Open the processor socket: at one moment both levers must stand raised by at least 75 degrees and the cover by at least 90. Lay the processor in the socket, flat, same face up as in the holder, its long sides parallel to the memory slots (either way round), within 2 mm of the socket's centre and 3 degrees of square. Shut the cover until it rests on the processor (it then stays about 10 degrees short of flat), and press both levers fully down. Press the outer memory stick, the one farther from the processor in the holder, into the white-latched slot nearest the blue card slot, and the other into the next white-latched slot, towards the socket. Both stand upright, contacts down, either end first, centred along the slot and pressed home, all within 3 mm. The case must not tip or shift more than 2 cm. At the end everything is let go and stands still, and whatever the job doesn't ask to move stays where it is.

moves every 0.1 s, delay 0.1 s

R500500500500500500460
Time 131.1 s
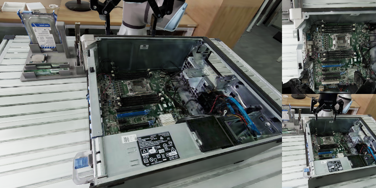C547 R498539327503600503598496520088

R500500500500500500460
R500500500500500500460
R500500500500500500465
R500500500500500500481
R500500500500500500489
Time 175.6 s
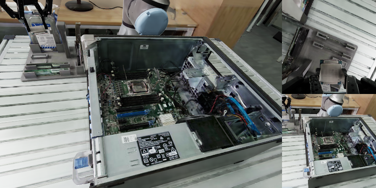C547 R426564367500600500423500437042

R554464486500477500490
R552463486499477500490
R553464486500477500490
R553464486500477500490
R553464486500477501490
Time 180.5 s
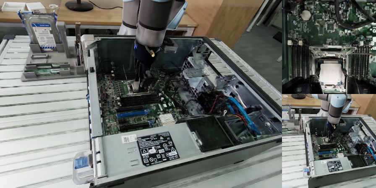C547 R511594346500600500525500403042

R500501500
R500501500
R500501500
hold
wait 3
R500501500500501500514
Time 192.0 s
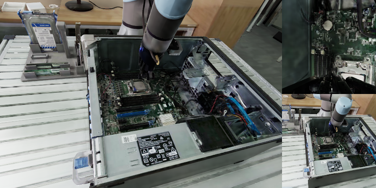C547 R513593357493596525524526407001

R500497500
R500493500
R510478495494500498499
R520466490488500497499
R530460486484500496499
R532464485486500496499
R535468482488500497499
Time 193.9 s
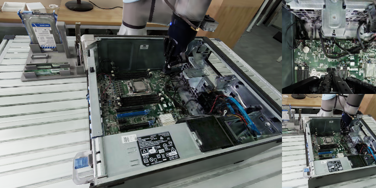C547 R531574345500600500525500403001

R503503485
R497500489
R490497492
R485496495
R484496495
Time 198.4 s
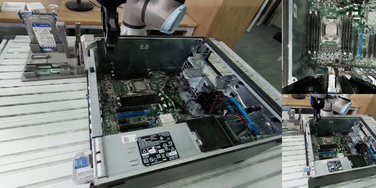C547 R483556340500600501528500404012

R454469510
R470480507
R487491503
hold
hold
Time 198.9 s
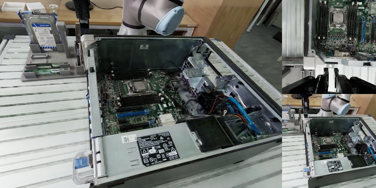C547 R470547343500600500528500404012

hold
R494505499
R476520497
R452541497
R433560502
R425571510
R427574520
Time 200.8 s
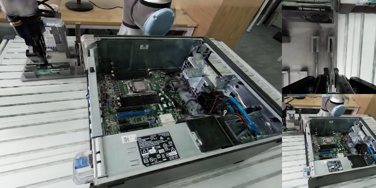C547 R428591353500600500528500404012

R501515500
R501515500
R501511500
R501507500
R501503500
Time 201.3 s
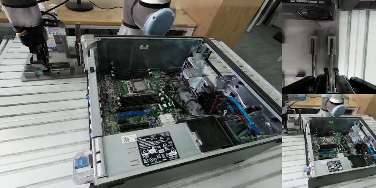C547 R429596353500600500528500404012

R500503500
R500501500500499500488
R500501500500499500488
R500500500500499500489
hold
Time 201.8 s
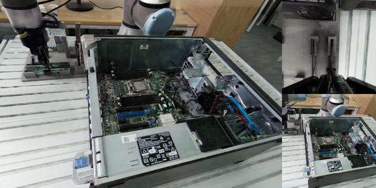C547 R429597353500600500529500404002

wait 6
R500497500
R500494500
R500481499
R500471499
R499463499
R500465500
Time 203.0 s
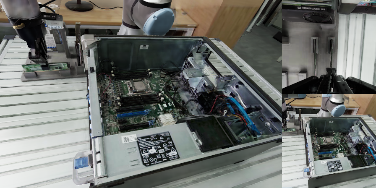C547 R429590353500600500529500404002

R500465499
R500465499
R499477499
R500490500
hold
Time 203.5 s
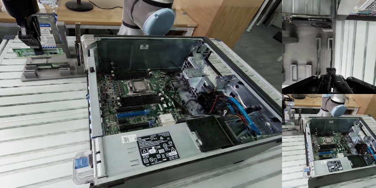C547 R429576352500600500529500404002

hold
R502482499499502503498
R503464499498504506498
R518453495498504505498
R531456492499502502498
R544462489
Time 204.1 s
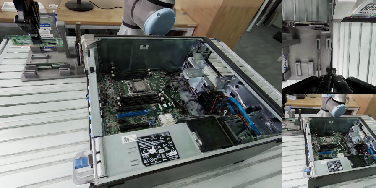C547 R433565352495600499525500403002

R546465488
R548468488
R547468487
R547469488
R547469488
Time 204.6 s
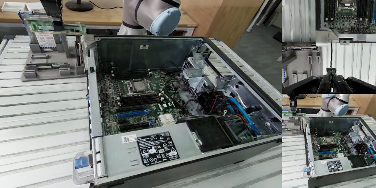C547 R454549346495600499525500403002

R548468488
R548468488
R548468488
R548469488
R548468487
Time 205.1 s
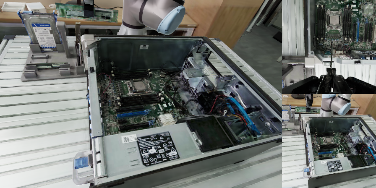C547 R475535341495600499525500403002

R548468487
R530480492
R513492497
hold
hold
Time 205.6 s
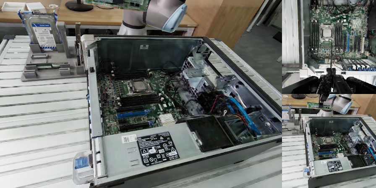C547 R490526337495600498525500403002

R501505498
R503519490
R508538481
R514557474
R521570473
R527580476
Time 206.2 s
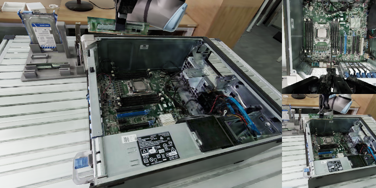C547 R493540330495600498525500403002

R533584482
R536582491
R536575499
R532564505
R525549508
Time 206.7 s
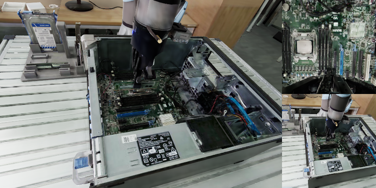C547 R508576324495600498525500403002

R516531507
R507513504
R502504501
hold
hold
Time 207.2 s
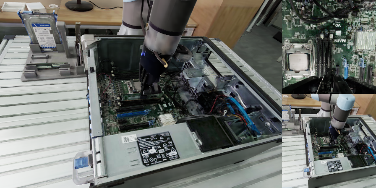C547 R513587326495600498525500403002

hold
R501503500
R501505500
R501505501
R500503503
R500502501
R500502499
R500501496
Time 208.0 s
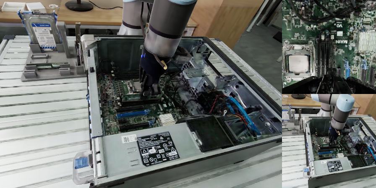C547 R513588327495600499525500403002

R501501495
R500501498
R500501500
R499500502
R500500503
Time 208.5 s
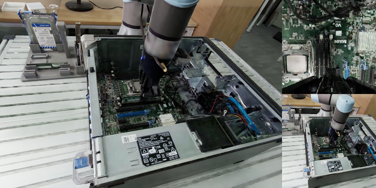C547 R513589326495600499525500403002

R501501501
R502502500
R502502499
R501501499500501499498
R501501499501500498498
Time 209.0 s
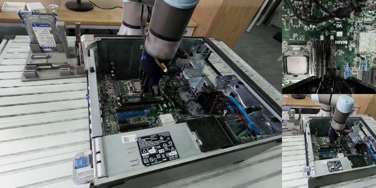C547 R514590327495600499525500403002

R501500499501499498498
R501500498501497498498
R501500498500497499498
R501501499500499498498
hold
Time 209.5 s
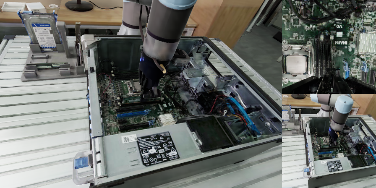C547 R514590326497600500527500404002

R501501501500503498498
R500501502500503499498
R500501502
R500501501501499499498
R499502501
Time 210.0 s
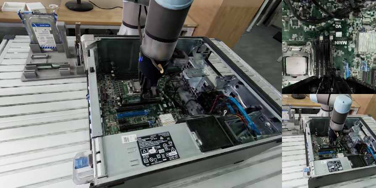C547 R514590327499600499525500403002

R499502500
R499502500
R499502500
R499503500
R500503500
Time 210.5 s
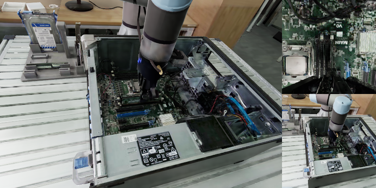C547 R513591327500600500526500403002

R500503500
hold
R500502500
hold
hold
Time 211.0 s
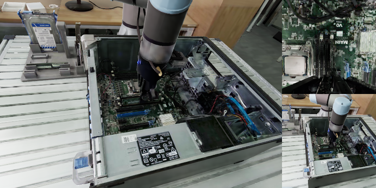C547 R513592326500600500526500403002

hold
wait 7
R500500501
R500499501500500500514
hold
R500493500
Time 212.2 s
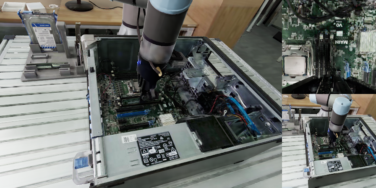C547 R513592326500600500526500403009

R500487500500500500492
R500466499500500500491
R500449499500500500493
R484445504
R468454512499498500500
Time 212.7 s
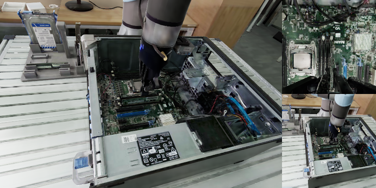C547 R513579327500600501526501403007

R454462518499497500505
R454462519499497500505
R454464521
R454465523
R453465524
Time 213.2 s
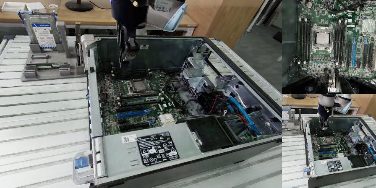C547 R494562335500600500529500404012

R453465524
R453465524
R454466525
R471478516
R488490506
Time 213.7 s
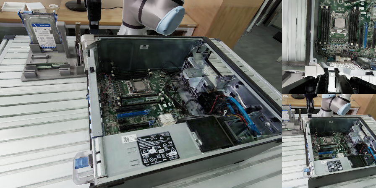C547 R473547346500600500528500404012

hold
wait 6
R492505499
R473520498
R447542500
R427561507
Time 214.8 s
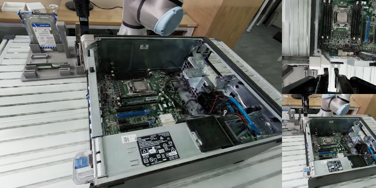C547 R466550346500600499529500404012

R417572518
R420575529
R431571536
R449558536
R470538526
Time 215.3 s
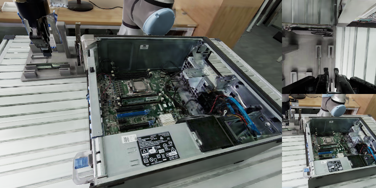C547 R431580356500600500528500404012

R488518513
R498505504
R501501501
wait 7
R500505500
R500510500
R500515500
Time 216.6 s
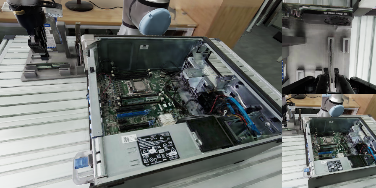C547 R426588361500600500529500404012

R500515500
R500515500
R500514500
R500511500
R500508500
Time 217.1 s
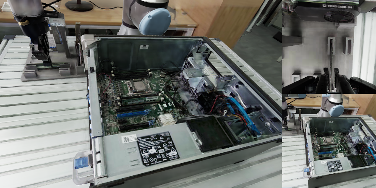C547 R426594361500600500529500404012

R499504500
R500502500
R500501500500500500488
R499501500500500500488
R499500500500500500489
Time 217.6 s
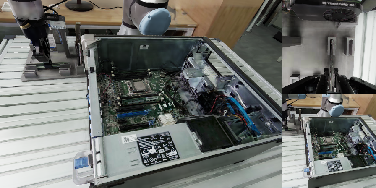C547 R426596361500600500529500404006

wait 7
R500497500
R500494500
R500482500
R499471500
R499463500
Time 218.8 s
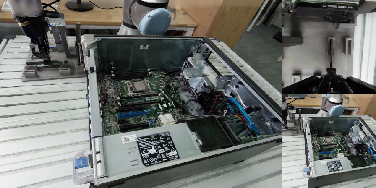C547 R426592361500600500529500404002

R499464499
R500464499
R500464499
R500477499
R500490499
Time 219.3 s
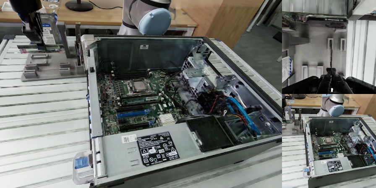C547 R426576361500600500529500404002

hold
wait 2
R502481499499502503498
R504463499499504506498
R518451494499503505498
R532456490
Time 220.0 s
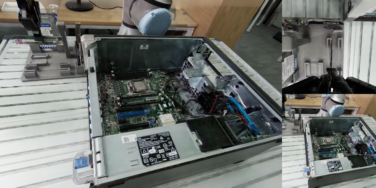C547 R428567361496600499526500403002

R544462487
R547465487
R548467486
R548467486
R548468486
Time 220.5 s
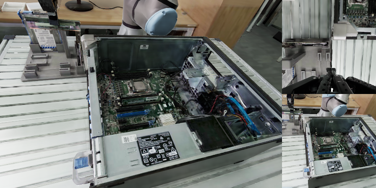C547 R447551355496600499526500403002

R549468486
R549468486
R548467486
R548467486
R548468486
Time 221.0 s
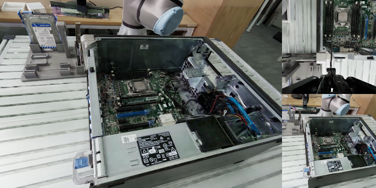C547 R469536349495600499526500403002

R549468486
R548468487
R531479491
R513492496
hold
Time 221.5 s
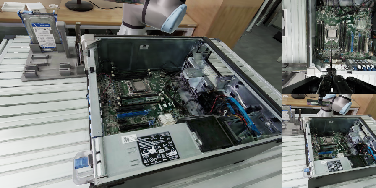C547 R488524343495600499526500403002

hold
R500505497
R502518490
R507538480
R513558472
R520572470
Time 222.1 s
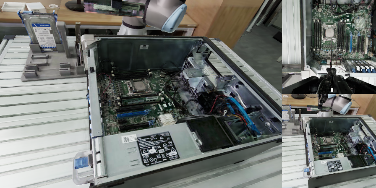C547 R489532338495600499526500403002

R527582474
R534586481
R537584490
R537577499
R534565506
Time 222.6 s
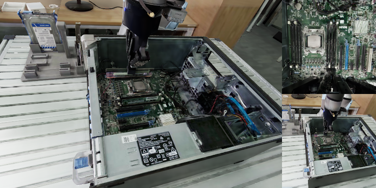C547 R503568329495600499526500403002

R528550509
R518531507
R507514504
R502504501
hold
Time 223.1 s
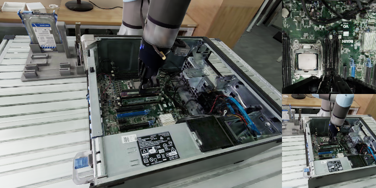C547 R512585331495600499526500403002

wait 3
R500503501
R500505501
R499505502
R499504503
R499502501
R500502498
